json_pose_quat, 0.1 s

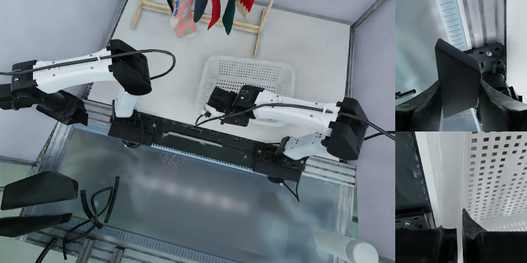R 91 -112 97, 21 0 -98, 98 6 21, 4. L -63 452 166, 9 20 -98, 97 -23 4, 42. Camera -206 -3 874, 26 5 -96, 25 -97 1
{"right": {"position": [0.091, -0.112, 0.097], "rotation": [0.075, 0.683, 0.723, 0.072], "gripper": 0.004}, "left": {"position": [-0.063, 0.452, 0.166], "rotation": [0.051, -0.777, -0.620, -0.097], "gripper": 0.042}}

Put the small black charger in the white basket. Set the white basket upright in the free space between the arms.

{"right": {"position": [0.088, -0.030, 0.097], "rotation": [0.048, 0.691, 0.708, 0.137], "gripper": 0.000}, "left": {"position": [-0.020, 0.471, 0.174], "rotation": [0.060, -0.886, -0.434, -0.152], "gripper": 0.000}}
